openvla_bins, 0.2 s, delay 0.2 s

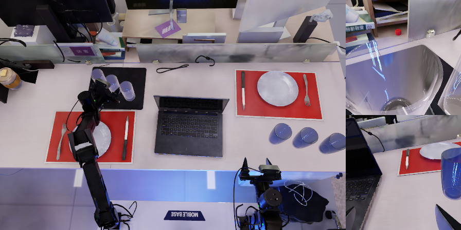R 344 188 1068, -2 -84 55, 99 5 11, 87. L -302 -147 1324, 48 -68 55, 87 43 -23, 59. Camera 1209, -4 -38 -92

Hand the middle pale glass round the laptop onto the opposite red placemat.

128 128 128 128 128 128 255 125 127 115 126 128 126 127
